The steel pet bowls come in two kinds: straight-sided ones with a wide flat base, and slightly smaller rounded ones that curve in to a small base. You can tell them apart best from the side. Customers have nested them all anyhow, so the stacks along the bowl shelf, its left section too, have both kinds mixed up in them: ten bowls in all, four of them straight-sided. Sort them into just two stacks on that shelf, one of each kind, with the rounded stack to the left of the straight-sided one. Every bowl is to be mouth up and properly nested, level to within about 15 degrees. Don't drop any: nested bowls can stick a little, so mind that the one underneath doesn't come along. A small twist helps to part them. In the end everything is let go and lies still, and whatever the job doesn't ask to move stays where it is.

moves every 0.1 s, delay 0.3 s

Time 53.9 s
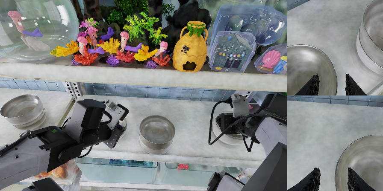C543 R575614339492568573600503508034 L479613329543563564580505441033

R503507502500503498500 L463493496493491498500
R502507501500503498500 L464492496494493498500
R502507500500503498500 L461491497495494498500
R502506500 L476491495496498498500
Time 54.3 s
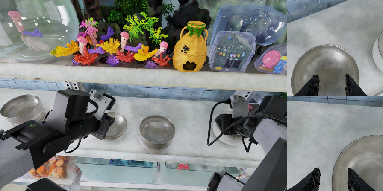C543 R575616340493568573600502507034 L469606331535562570588504452033

R502503500 L478492495497499498500
L476493496498499498500
L465492498498496498500
L477491497
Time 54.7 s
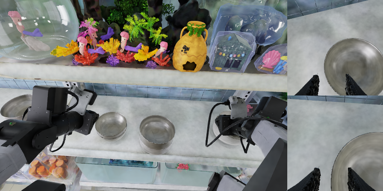C543 R576618340495568573600501505034 L454604333525565572594501466033

L480492498499501498500
L478495499499501498500
L467495501499497497500
L479496500498500497500
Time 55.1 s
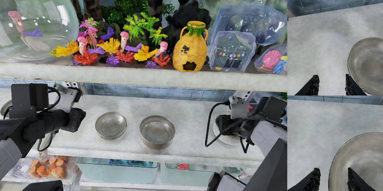C543 R576618340497568573600500504034 L442602334518564574597501475033

L481494501499501497500
L478493502500501497500
L467492503500497498500
L478493502
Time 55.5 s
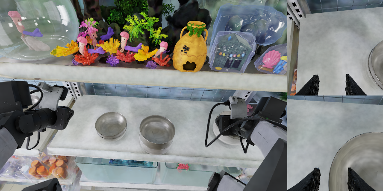C543 R576618340497568573600500504034 L430602335512565575599501483033

L480493504501501498500
L475492506501500498500
L465492508501497497500
L476491507
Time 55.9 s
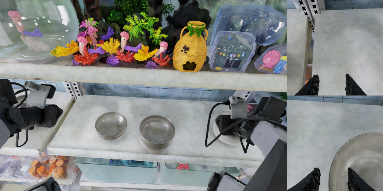C543 R576618340497568573600500504034 L420603336507566574600500491033

L476490509503499499500
L475489510502499499500
L469489511502498499500
L472490510502498499500
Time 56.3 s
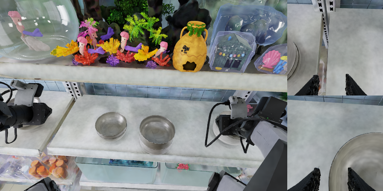C543 R576618340497568573600500504034 L409603337503568573600499497033

L479491508
L484491508502500499500
L486491507
L488492507502501499500
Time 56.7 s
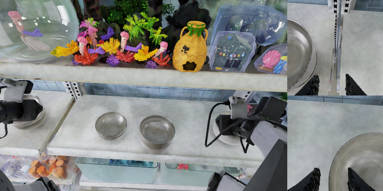C543 R576618340497568573600500504034 L400603339499569572600499503033

L489493505502500499500
L491493505
L491493504
L490493504502500499500
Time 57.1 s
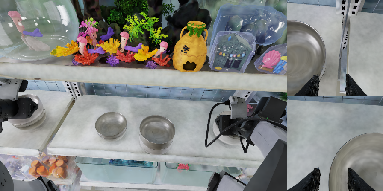C543 R576618340497568573600500504034 L394602340497570572600499505033

L491494504
L495494504
L497494503
L498494502
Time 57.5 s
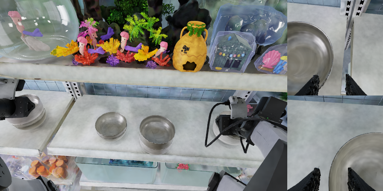C543 R576618340497568573600500504034 L392602341495570572600499507033

L498493502
L499494502
L498493502
L500495502
L502498501
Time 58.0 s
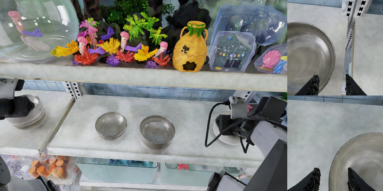C543 R576618340497568573600500504034 L391602341495569572600500507033

L504501500
L504502499
L503502499
L502502498
